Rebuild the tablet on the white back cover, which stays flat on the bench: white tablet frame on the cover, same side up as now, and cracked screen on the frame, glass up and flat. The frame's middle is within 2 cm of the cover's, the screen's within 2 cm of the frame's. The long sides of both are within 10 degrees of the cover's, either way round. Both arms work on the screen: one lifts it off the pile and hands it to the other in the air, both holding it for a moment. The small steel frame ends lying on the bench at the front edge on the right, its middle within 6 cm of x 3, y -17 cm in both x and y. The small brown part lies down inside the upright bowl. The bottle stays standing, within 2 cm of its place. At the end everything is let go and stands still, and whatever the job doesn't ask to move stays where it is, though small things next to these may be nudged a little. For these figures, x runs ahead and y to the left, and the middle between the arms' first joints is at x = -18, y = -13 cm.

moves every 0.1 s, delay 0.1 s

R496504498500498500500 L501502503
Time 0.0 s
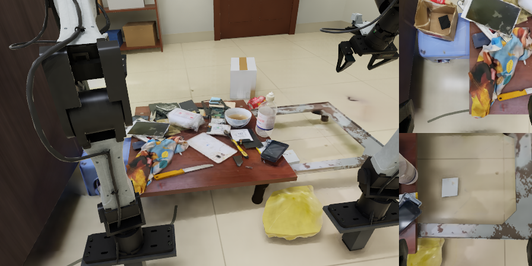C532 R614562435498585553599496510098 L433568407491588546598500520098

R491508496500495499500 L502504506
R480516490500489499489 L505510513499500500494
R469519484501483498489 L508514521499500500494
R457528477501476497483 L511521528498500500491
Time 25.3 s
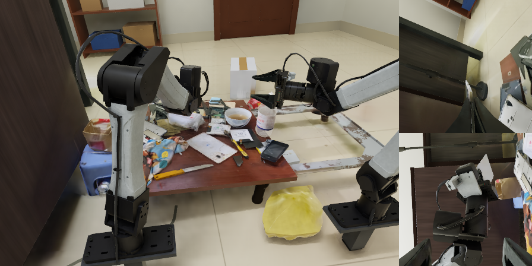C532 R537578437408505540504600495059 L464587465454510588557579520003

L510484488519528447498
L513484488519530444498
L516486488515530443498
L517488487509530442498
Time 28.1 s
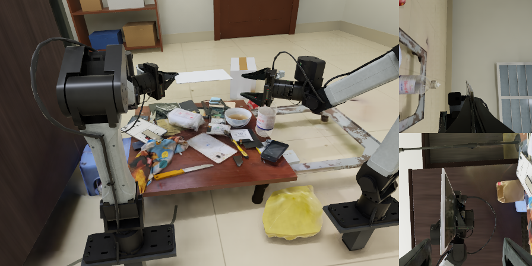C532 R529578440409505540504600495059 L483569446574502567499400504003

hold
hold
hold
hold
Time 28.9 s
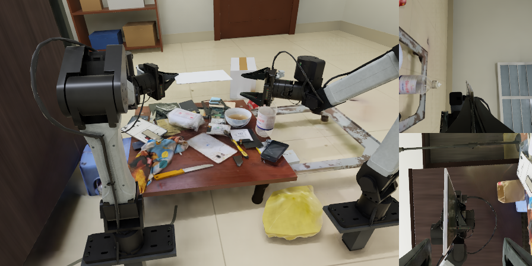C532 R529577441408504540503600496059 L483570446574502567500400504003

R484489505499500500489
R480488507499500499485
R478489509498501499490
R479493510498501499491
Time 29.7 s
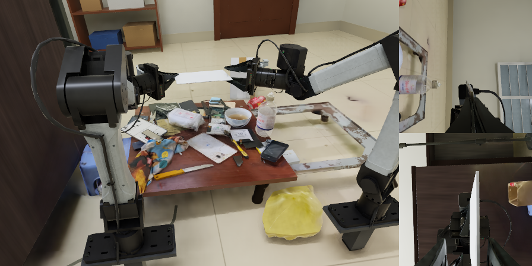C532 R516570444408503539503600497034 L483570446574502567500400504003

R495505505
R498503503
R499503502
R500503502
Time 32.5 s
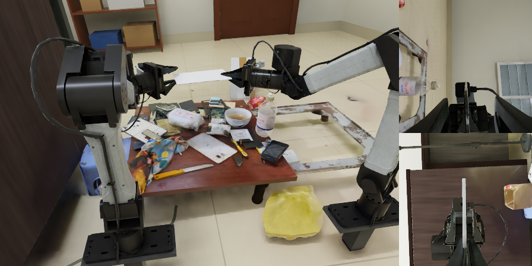C532 R514572446409506540505600496003 L482569446574502568500400503040

L483504485498500503500
R502498499 L478508486497498512507
R502498499501501500498 L476511488497496521507
R510497498506503498498 L475511500500494537506
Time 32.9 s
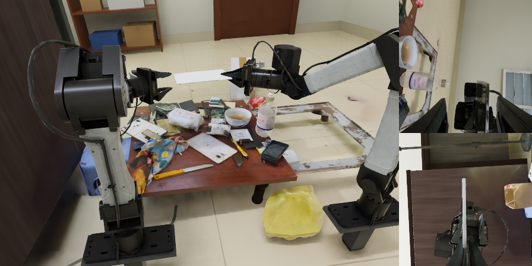C532 R514572446409506540504600495003 L476578442571519568504403523046

R517496497510506496498 L472505513505494550500
R529497496519510490498 L468508524506493562500
R536501497525513485498 L464518530503491568500
R540501499534514479498 L464534532494490567500
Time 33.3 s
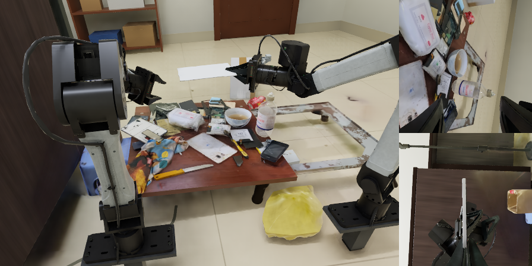C532 R520566443411503545509599510003 L469584444549554569547418531049

R542499502541515475497 L459544530487487564500
R540498502547514471498 L460547525481485553505
R538497502550514468498 L463546520477484542505
R536498502552513465498 L470548514471483526500
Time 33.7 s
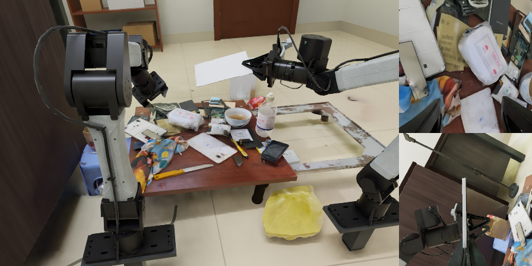C532 R533559443418498557532581549003 L461602450507584554578462550054

R535499501552513464498 L478550511468482513500
R534502502552512462498 L487545510472482503500
R533505503551512461497 L494541510476482499500
R530513506549510458498 L497528508484485498500
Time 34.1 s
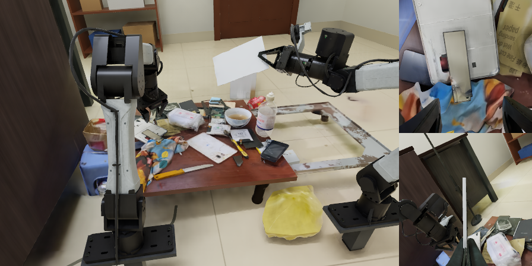C532 R545551443424490564559532575003 L456619450493598518571492570054

R528519506547508455498 L497520508489488498500
R525527507545505451498 L498509506495492499500
R522531508544503449497 L499504505498495499500
R521533508543502449498 L500503503499497499500
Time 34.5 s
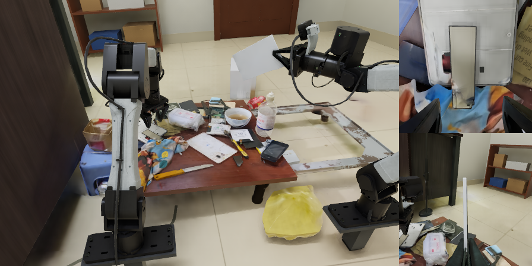C532 R555551445427492567567477570003 L456622451493599509566497575054

R521533507543502448497 L500504502
R521532507543501448498 L500505502
R522532507543501448498 L500505502
R520531507538501453498 L499504501
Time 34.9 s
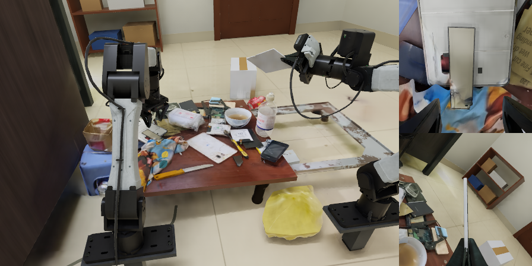C532 R563555448428499569540418541003 L457622452494599509565497576054

R517530506533501457497 L499503500
R512527504524500467498
R509524503517500475498
R505521502509499484498
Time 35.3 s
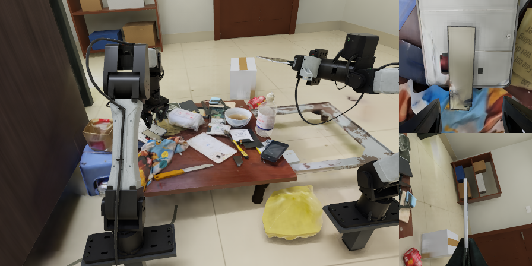C532 R567558448429503571511402515003 L457623452494599508564497577054

R503519502504499490497
R502517501500499494498
R502517501498499496498
R502517501497499497497
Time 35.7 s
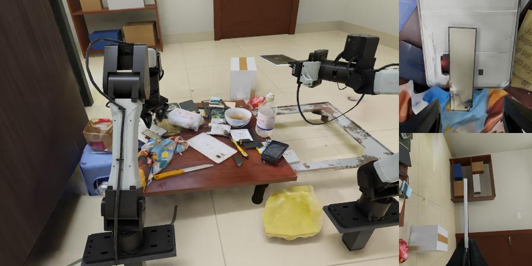C532 R567558448429504571502400507003 L456623452494599508564497577054

R501517501497499497497
R500515501497500498497
R500512501497500499498
R500509502
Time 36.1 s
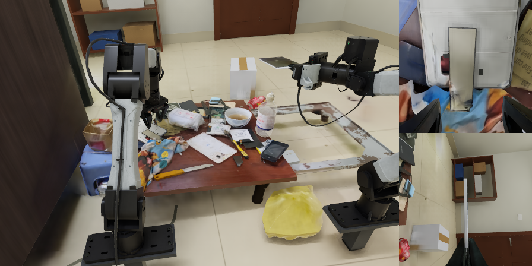C532 R567561448429506570500400508003 L456623452494599508564497577054

R500505502
R500504501
hold
hold
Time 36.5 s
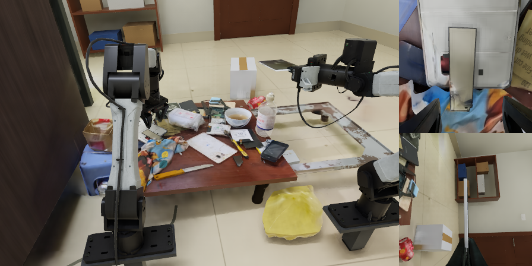C532 R567563449429507570499400509003 L456623452494599508564497577054

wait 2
L499504500
L498508499500501500500
L496518497499503500500
L494527494499505500500
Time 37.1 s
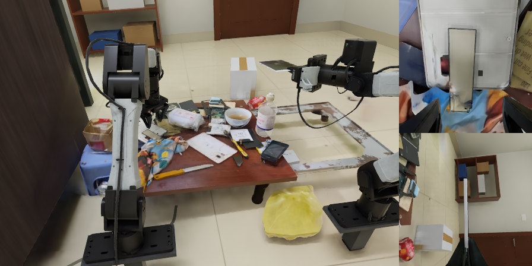C532 R567563449429507570499400509003 L456624453494599509564497577054

L494532490497506500500
L495531490497506500500
L498524493497505500500
L499522493497504500500
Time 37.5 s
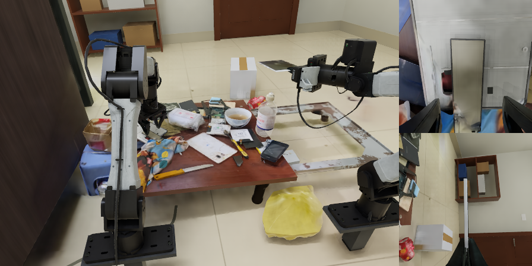C532 R567563449429507570499400509003 L454632452494599510567496575054

L500519494497503500500
L501517493498502500500
L501514493
L501512492
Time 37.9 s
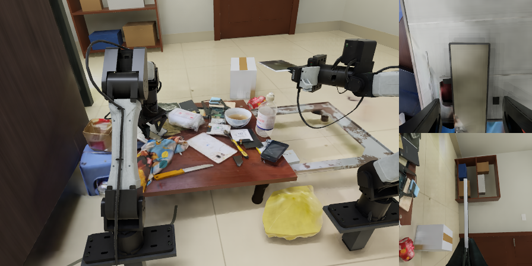C532 R567563449429507570499400509003 L454636452494599510567497574054

L501509493
L501508494
L501508494
L501507494
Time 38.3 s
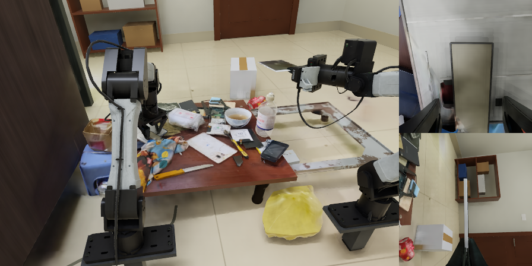C532 R567563449429507570499400509003 L454636452494599509567497574054

L501506495
L500504496
L500504496
L500504496
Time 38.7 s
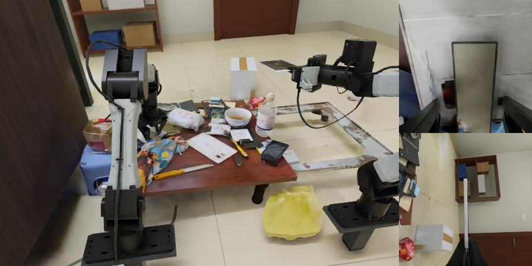C532 R567563449429507570499400509003 L454637452494599509568497573054

L500503496498501500460
L501503496498501500460
L501503498499500499468
L502503498499500499472
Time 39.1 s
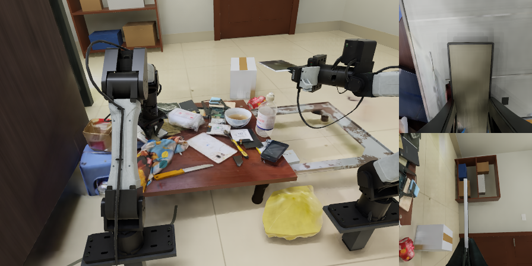C532 R567563449429507570499400509003 L453637451493599509568498573029

L502503498499500499472
L502503498499500499472
L502503498
L502503498
L502503498
L502503498
L502503498
L502503498
L502503498
L502503498
L502498498
L502493498
L505482496499503499490
L509471496500506499490
L522463492502515500490
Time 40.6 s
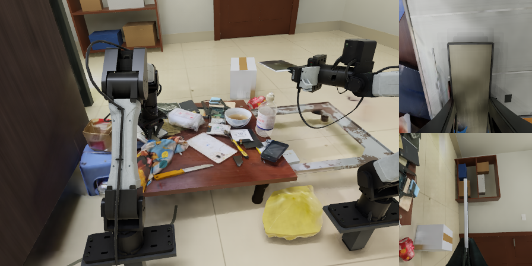C532 R567563449429507570499400509003 L453637448494600504569501572029

L532456492505524500490
L550457486508537499490
L562462478508547499490
L567471473507553499490
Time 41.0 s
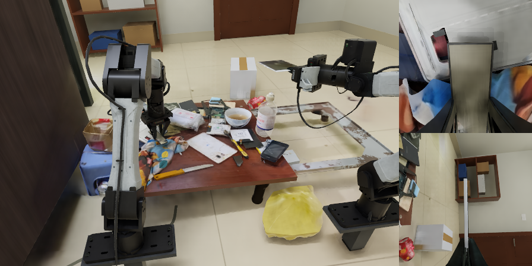C532 R567563449429507570499400509003 L465631441496600505588501548029

L568476472506556499490
L568478471506556499490
L568478471507557498490
L568477471507557498490
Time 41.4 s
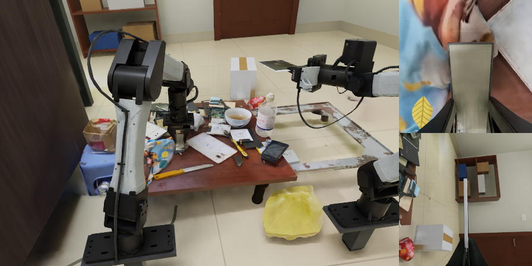C532 R567563449429507570499400509003 L485630428501600505600500491029

L568477471507557497490
L568478471507557497490
L568478469506557497490
L567481470506554496490
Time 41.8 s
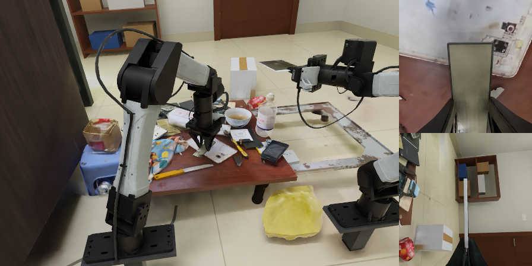C532 R567563449429507570499400509003 L505629417504600504577499436029

L566483472506551496490
L562492478505541496490
L558503481504532496490
L546516485502520497490
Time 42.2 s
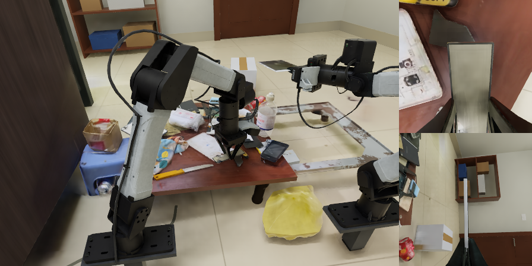C532 R567563449429507570499400509003 L522630408507600502539499408029

L539521489502511497490
L530517493502505497490
L522515494501502498490
L513509496
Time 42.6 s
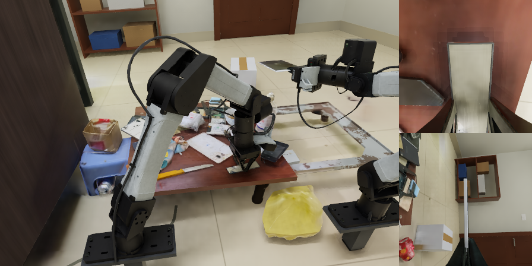C532 R567563449429507570499400509003 L531639406510599503529500404029

L508505497
L507500498
L507498498
L507498498501499499520
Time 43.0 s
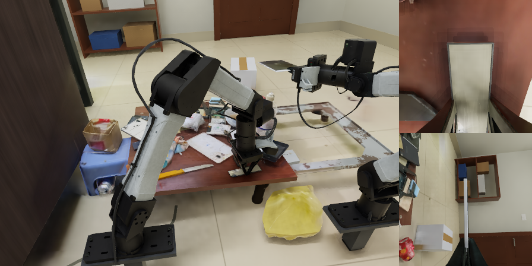C532 R567563449429507570499400509003 L531640405509600503529500404029

L507498498501499499520
L507498498501499499517
L505498498
L503498500
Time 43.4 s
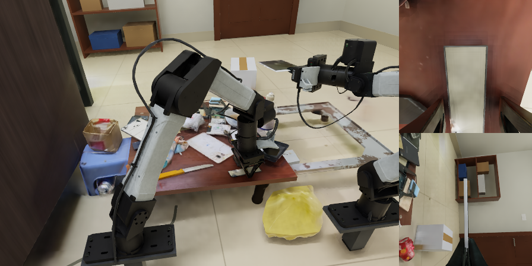C532 R567563449429507570499400509003 L533641405510599503529500404048

L502498501
L500493502
L499489503
L492480508501495499500
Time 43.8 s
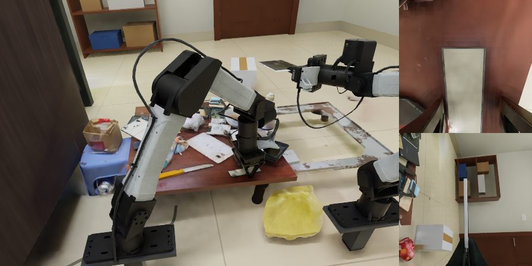C532 R567563449429507570499400509003 L533641404510599503530500405048

L485471514501490499500
L475461524503478498500
L466452536506467497500
L456449545509454497507
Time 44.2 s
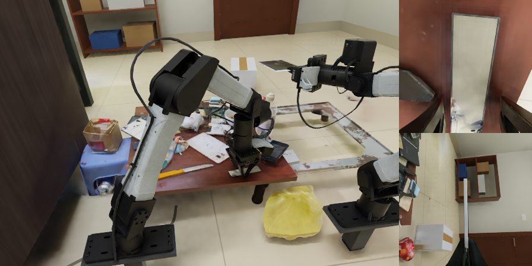C532 R567563449429507570499400509003 L525637406505600500546497411048

L449452547509447498507
L443458547509441499507
L441461547509439500500
L440460546509438501506
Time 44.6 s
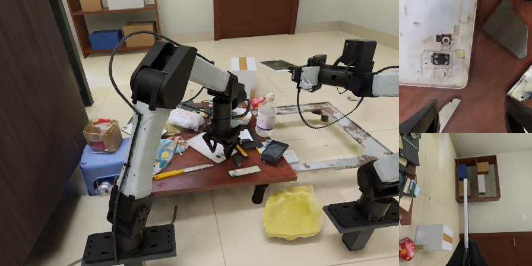C532 R567563449429507570499400509003 L508630417500600504586502449058

L440459546509437501500
L439460546510437502506
L438464546509437503500
L437471544508439503505
